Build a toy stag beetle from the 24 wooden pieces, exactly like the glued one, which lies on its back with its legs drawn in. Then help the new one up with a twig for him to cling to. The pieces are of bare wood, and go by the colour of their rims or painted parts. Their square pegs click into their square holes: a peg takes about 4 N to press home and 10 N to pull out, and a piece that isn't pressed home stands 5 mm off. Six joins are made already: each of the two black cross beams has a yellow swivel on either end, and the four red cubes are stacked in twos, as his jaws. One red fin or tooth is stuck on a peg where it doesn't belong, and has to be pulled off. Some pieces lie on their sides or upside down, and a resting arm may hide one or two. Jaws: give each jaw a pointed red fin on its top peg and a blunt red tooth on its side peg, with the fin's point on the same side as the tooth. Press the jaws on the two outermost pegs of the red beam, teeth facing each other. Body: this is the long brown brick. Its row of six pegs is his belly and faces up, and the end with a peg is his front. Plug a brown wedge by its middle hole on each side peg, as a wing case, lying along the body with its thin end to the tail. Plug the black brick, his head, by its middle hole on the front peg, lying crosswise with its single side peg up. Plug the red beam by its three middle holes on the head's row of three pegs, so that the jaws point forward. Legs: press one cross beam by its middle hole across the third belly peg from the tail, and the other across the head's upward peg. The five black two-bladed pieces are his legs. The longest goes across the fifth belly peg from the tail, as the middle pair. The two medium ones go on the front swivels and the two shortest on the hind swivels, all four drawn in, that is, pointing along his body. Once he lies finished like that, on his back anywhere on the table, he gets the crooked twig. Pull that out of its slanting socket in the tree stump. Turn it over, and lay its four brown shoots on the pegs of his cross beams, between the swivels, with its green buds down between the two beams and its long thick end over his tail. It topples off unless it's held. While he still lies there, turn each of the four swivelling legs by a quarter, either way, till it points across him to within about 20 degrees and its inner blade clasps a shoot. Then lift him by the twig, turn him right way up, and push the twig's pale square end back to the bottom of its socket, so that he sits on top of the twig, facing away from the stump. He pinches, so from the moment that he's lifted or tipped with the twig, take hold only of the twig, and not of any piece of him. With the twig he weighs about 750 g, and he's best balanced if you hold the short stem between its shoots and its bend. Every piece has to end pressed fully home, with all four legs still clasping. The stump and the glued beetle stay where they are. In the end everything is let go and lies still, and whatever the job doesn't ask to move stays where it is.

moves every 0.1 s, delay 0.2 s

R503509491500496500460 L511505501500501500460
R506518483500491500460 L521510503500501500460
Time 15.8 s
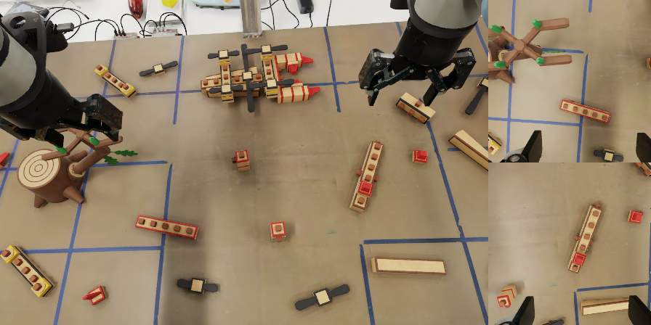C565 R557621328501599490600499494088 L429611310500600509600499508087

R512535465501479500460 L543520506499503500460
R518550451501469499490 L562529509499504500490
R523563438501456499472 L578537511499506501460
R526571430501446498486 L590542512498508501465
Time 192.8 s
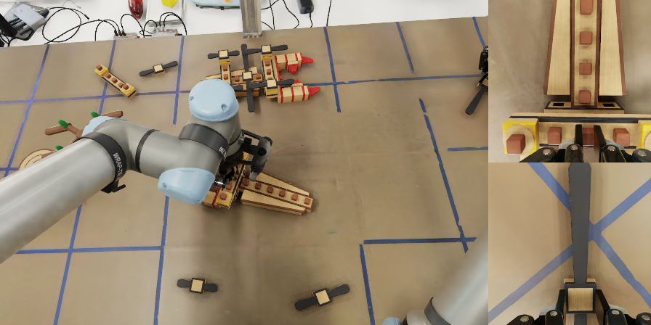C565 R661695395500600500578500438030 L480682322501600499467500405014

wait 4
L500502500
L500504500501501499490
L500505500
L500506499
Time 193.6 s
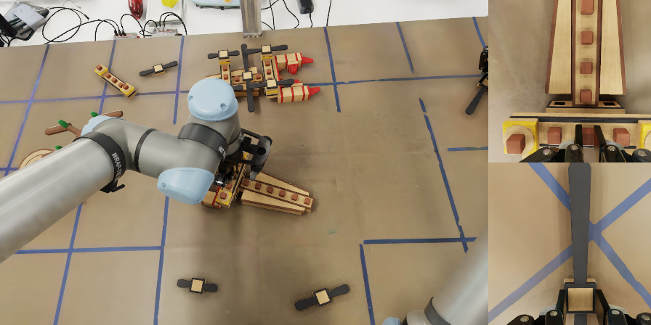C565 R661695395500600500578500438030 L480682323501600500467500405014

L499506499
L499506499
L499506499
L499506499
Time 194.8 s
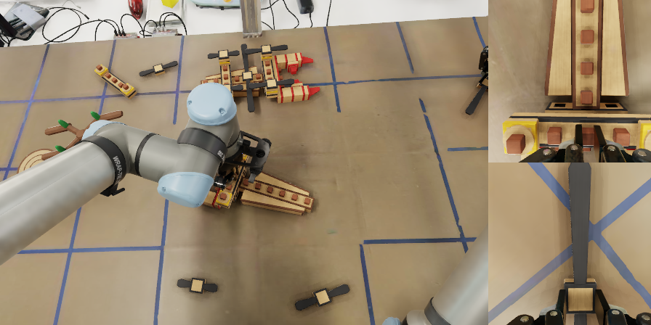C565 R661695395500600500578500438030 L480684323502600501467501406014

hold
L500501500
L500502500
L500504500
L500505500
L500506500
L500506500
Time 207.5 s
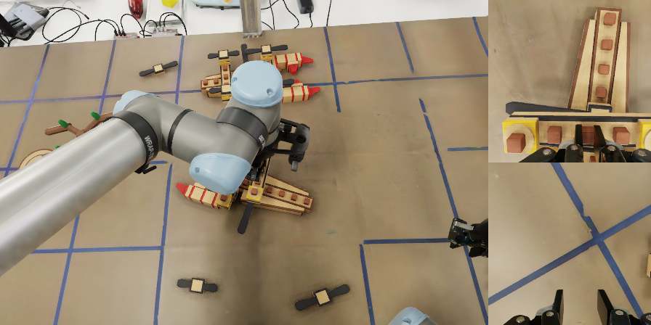C565 R610682274499600500587501451036 L502674319500600500472500404013

R558503475 L521507483500504500490
R539501483 L511503490
R525500490 L506501495
R514500495 L503500497
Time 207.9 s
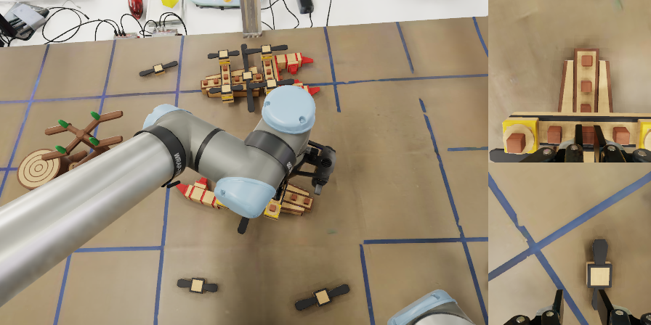C565 R627683267499600500586501450036 L509676312500600499467500406013

R507499498 L502500499
R504499499
R502499499
hold
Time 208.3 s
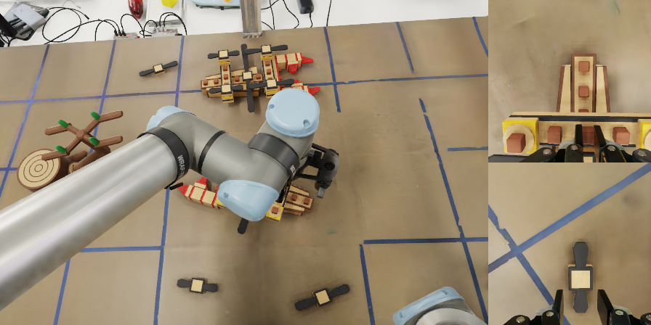C565 R630683266499600500586501449036 L510676312500600499467499406013

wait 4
L487495497
L475490494
L451480488
L432471482
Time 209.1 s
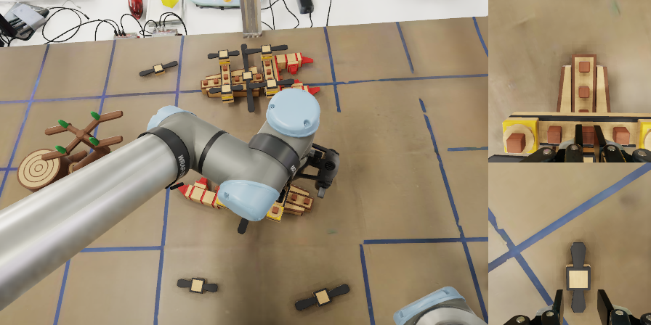C565 R630683266499600500586500449036 L509676312500600499467499406013

L414464478
L403460474
L397458472
L394457471
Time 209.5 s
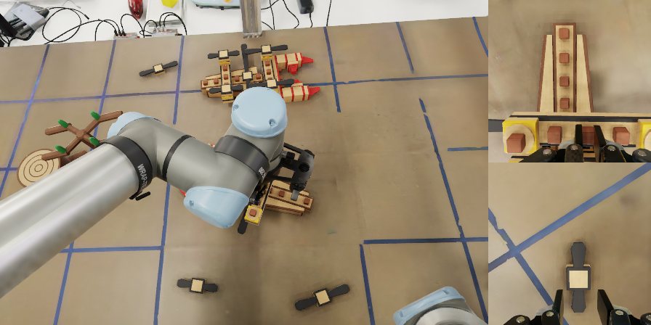C565 R630683266499600500586500449036 L492669308500600499467500406013

L393457470
L392457470
L392457470
L391457470
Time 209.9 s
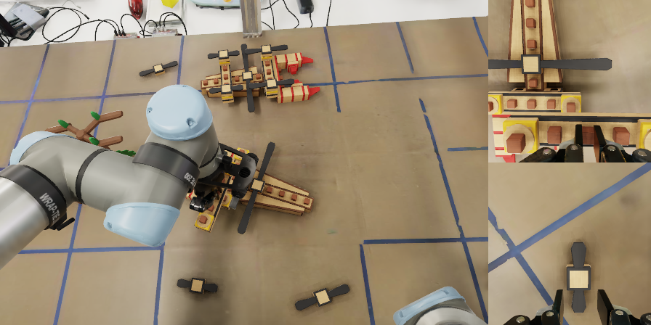C565 R630683266499600500586500449036 L467658302500600500467500406013

L392457470
L393457470
L403461472
L412464474
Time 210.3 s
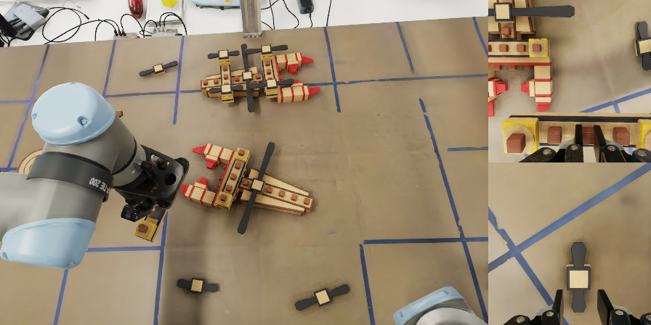C565 R630683266499600500586500449036 L440647295500600500467500406013

L428471478
L442477481
L461484487
L476490492
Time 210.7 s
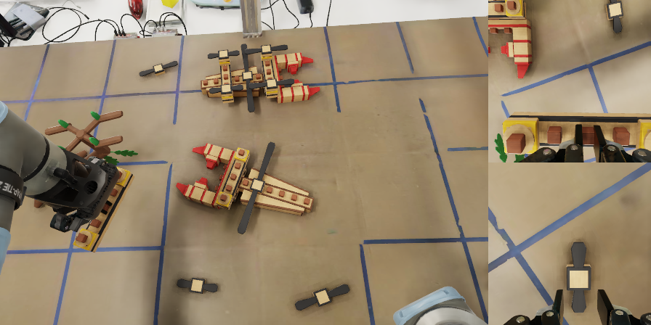C565 R630683266499600500586500449036 L420639290500600499467500406013

L488494495
L494497497
L498498498
hold
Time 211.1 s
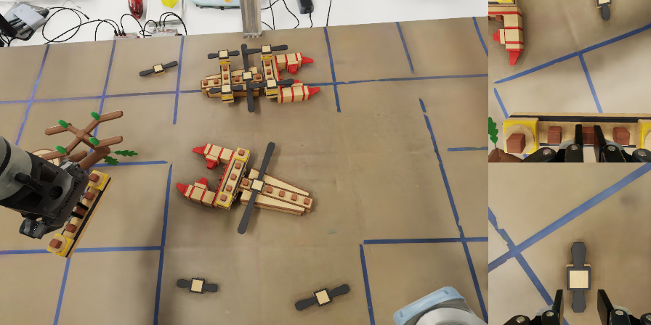C565 R630683266499600500586500449036 L414637288500600499467500406013

hold
hold
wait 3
R501500501500501500510 L512506504
R502500501500501500510 L524510507
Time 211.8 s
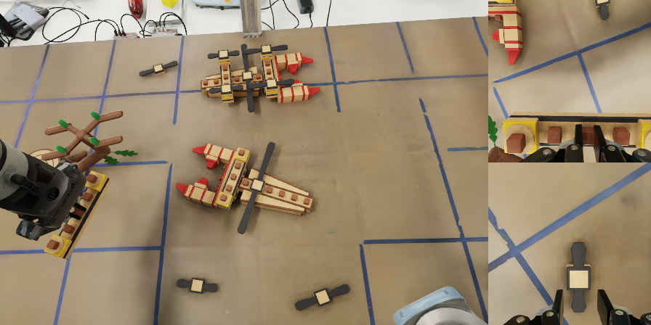C565 R630683266499600500586500449036 L414637287500600499467500406013

R502500501500501500510 L547520513
R502500501500501500510 L567529517
L585537521
L597542523
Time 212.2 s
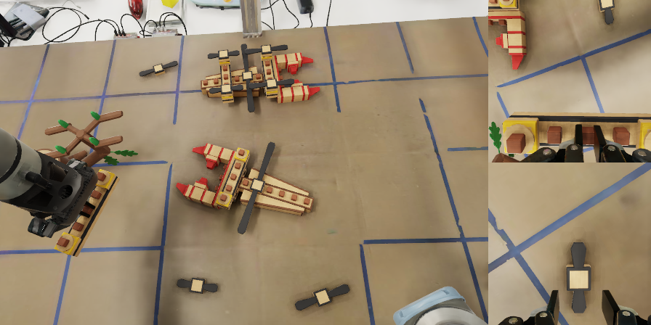C565 R630683266499600500586500449046 L421639290500600500467500406013

L604545524
L608546525
L609546526
L610546526
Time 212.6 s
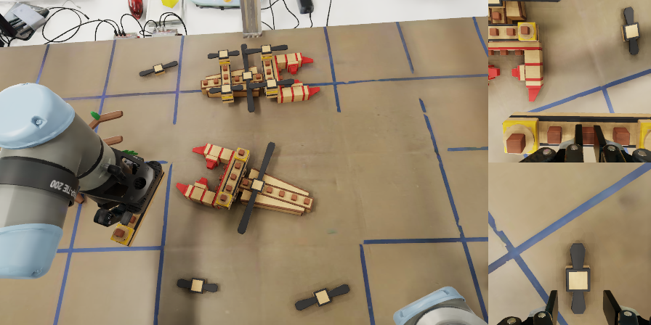C565 R631683266499600500586500448046 L444649296500600499467500406013

L610547526
L610547526
L609547526
L609547525
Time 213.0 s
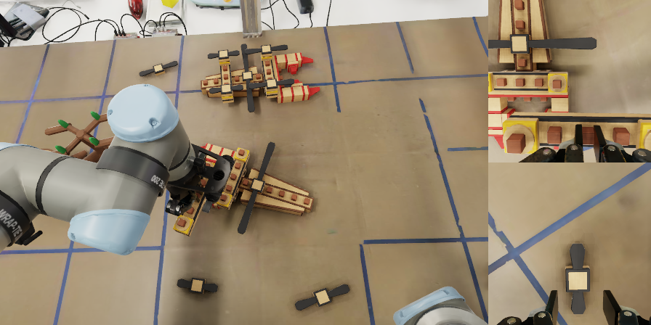C565 R631683266499600500586500448046 L470660302500600499467500406013

L600543523
L591540521
L575533517
L560527514
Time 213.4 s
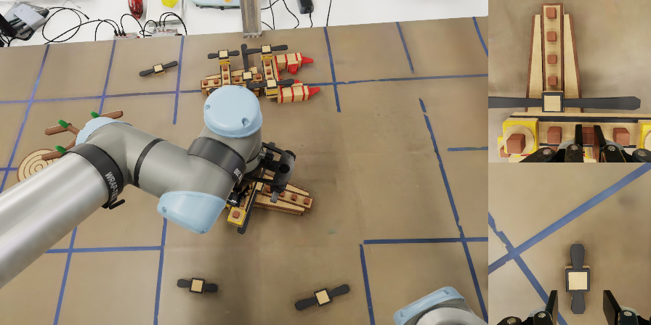C565 R631683266499600500586500448046 L495670309500600499467500406013

L541519509
L525512506
L514507503
L507504502
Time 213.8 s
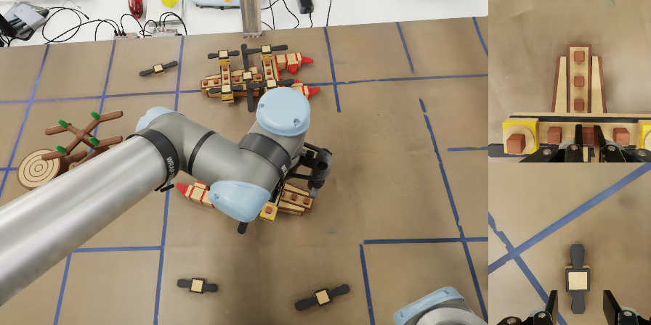C565 R631683266499600500586500449046 L508676312500600500467500406013

L503503501
hold
L498500499
L497499499
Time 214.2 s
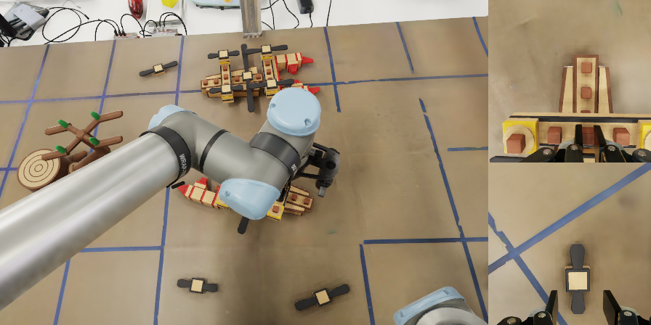C565 R631683266499600500586500449046 L511677312500600499467500406013

L497499499
L497499499
L498498500
L499498500
hold
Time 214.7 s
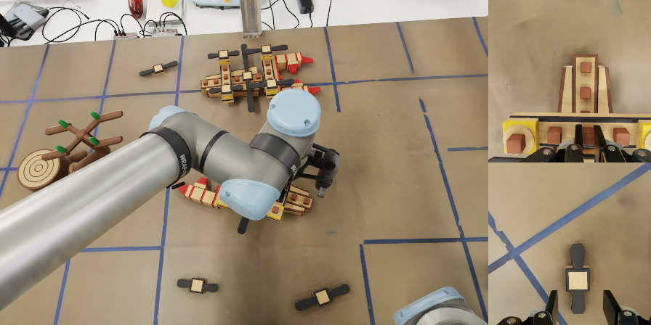C565 R631683266499600500586500449046 L510677312500600499467499406013

hold
hold
hold
hold
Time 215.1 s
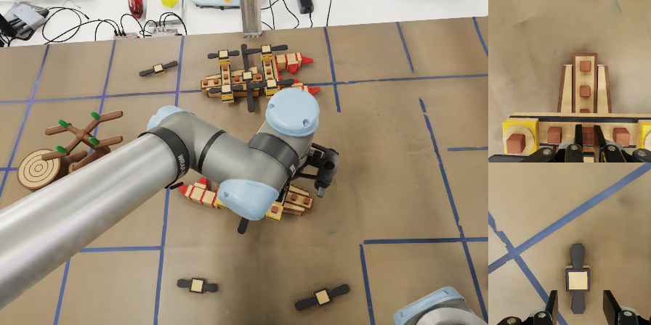C565 R631683266499600500586500449046 L510677312500600499467500406013

R500504500 L500503500
R500508500 L500506500
R500511500 L500508500
R500514500 L500510500
R500515499 L500510499
R500516499 L500509499
R500517499 L500508499
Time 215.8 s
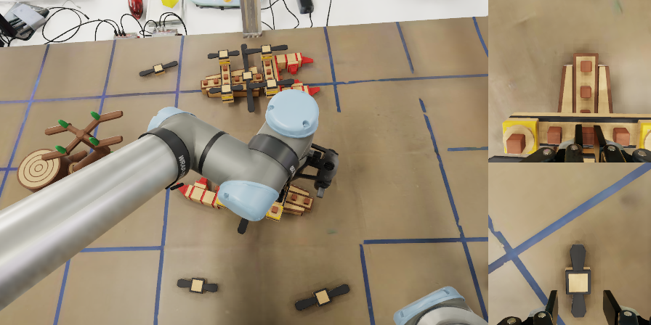C565 R631685266499600500586500449046 L510678312501600500467500406013

R500517500 L500508499
R500517500 L500508499
R500513500 L500507499
R500513500 L500507500
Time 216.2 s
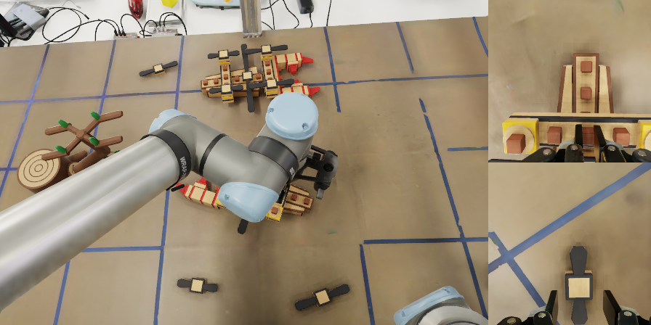C565 R631689266499600500586500449046 L510679312501600500467500406013

R500513500 L500508500
R500514500 L500508500
R500515500 L500509499
R500516500 L500508499
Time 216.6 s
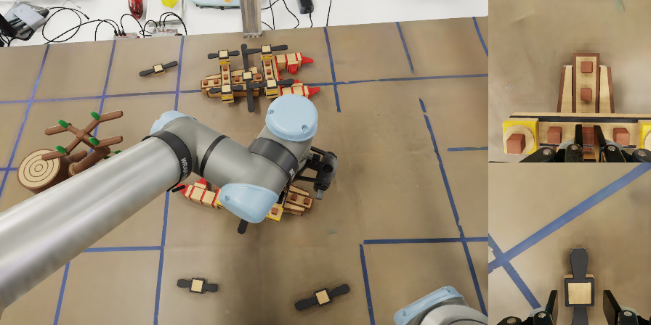C565 R631693266499600500586501449046 L510680312501600500467500406013

R500516500 L500508499
R500512500 L500507499
R500508500 L500507499
R500504500 L500507500
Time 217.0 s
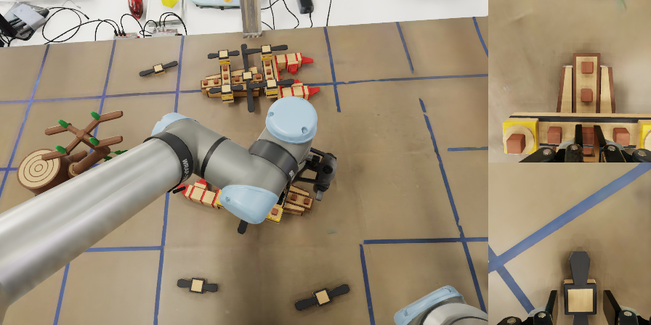C565 R631696266499600500586501448046 L510682312501600500467500406013

R500502500 L500506500
L500505500
L499504499
L499504499
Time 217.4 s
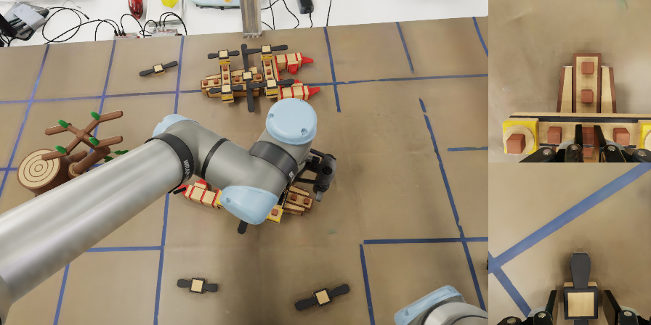C565 R631697266499600500586501448046 L510683312501600500467500406013

L499503499
L500502500
hold
hold
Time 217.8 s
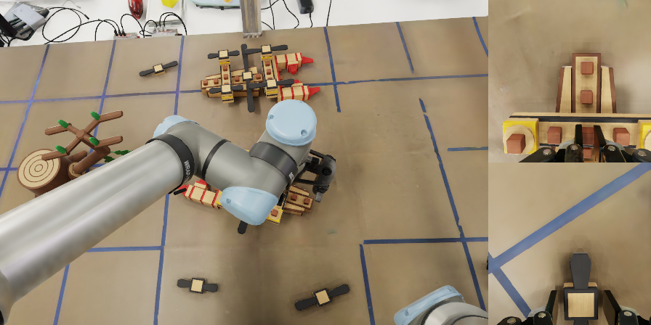C565 R631697266499600500586500449046 L510684312500600499467500406013

hold
R500500500500500500460 L500500500
R500500500500500500460 L500501500
R500500500500500500460 L500503500
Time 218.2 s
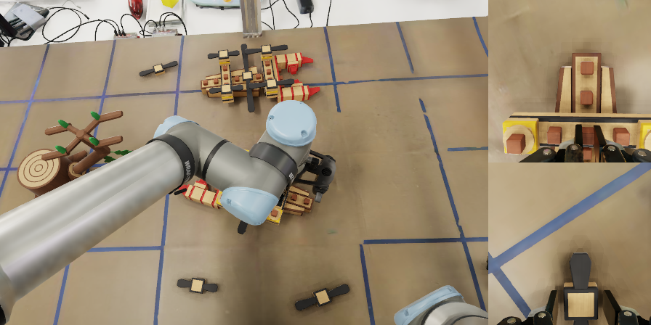C565 R630697266499600500586500449046 L510684312500600499467499406013

L500505500
R500500500500499500468 L500506500
R500500500500499500470 L500507500
R500500500500499500470 L500506500
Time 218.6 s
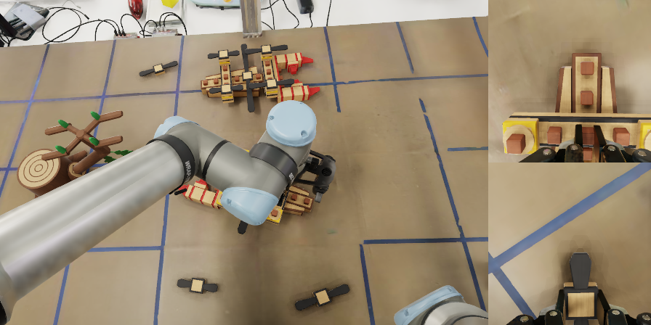C565 R630697266499600500586500449031 L510685312500600499467500406013

R500500500500500500470 L500505500
L500503499
L500502499
hold
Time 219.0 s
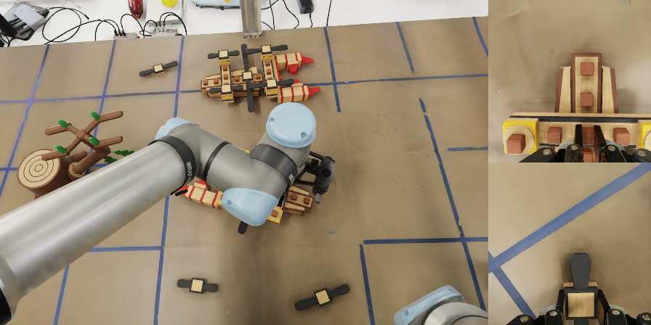C565 R630697266499600500586500449031 L510686312500600499467500406013

hold
R500491500 L500499500500500500514
R500483500 L500497500500500500508
R491470503500496499490 L500497500500500500508
R481461506500493499490 L500498500500500500508
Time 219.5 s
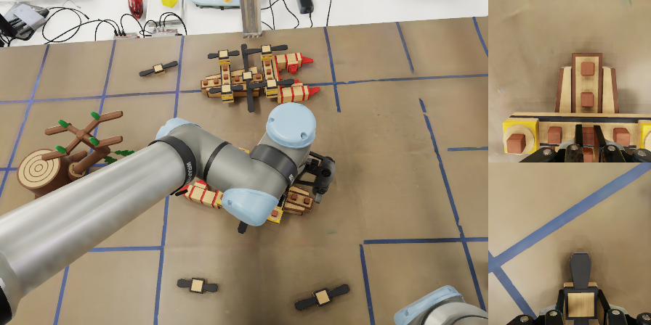C565 R630697266499600500586501449031 L510686312500600500467500406013

R455464512500485499490 L500491500
R432469517500478500490 L500484499
R412476522500470500490 L493471493501499500500
R400481524500464500490 L486460486
